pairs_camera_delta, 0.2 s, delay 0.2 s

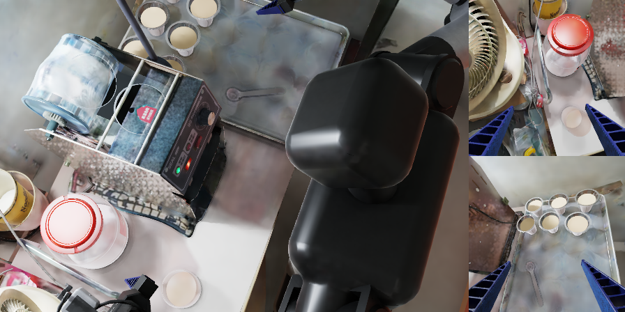R 70 -376 1114, -78 17 60, 23 -82 53, 103. L -229 274 865, -49 -9 87, 58 -77 25, 103. Camera 1221, 0 -30 -95

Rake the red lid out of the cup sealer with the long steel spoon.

R: position x=+25 y=+12 z=+44 rotation rx=-17.3 ry=+8.2 rz=+15.0
